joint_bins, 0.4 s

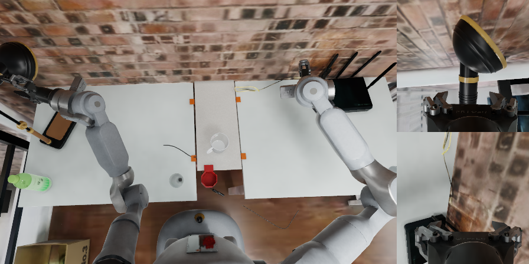R joints 8 33 -40 89 -37 -27 -71, 669 -438 284, 62 -31 -72, 78 17 60, 101. L joints -150 84 133 -87 140 37 52, 589 618 437, 32 95 1, -9 4 -99, 84. Camera 168 5 1148, 31 -1 -95, -4 -100 0

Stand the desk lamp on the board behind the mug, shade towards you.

128 128 128 128 128 128 128 253 121 117 122 144 114 127 117 214
